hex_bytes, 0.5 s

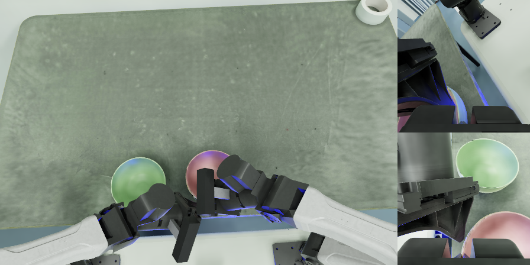R 30 769 139, -67 74 3, 0 -4 100, 2. L -9 783 137, 82 57 10, -30 56 -77, 0. Camera 862, -1 92 40, 100 1 0

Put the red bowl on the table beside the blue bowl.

8CE81D6FE80B803813FFF7F28068048027F37F3FFF
